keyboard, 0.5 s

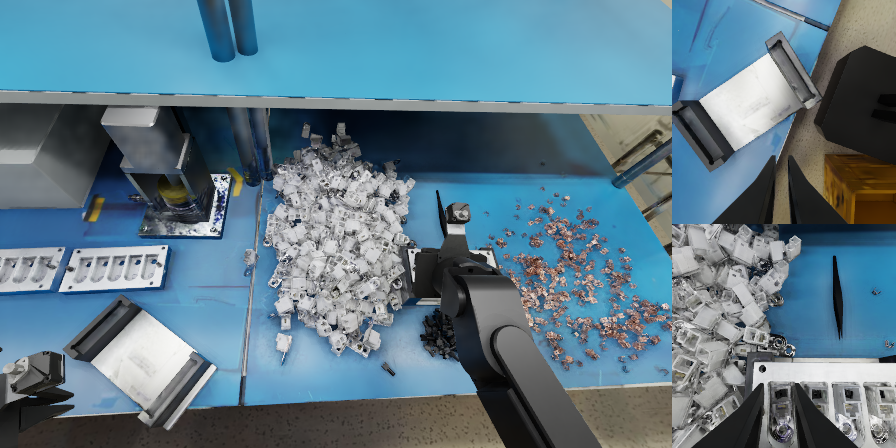R 195 474 217, -2 76 65, 100 1 2, 23. L -273 420 1, 31 94 14, 41 0 -91, 9. Camera 553, 7 86 51, 100 -8 0

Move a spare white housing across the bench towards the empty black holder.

R> r19 s22 x1
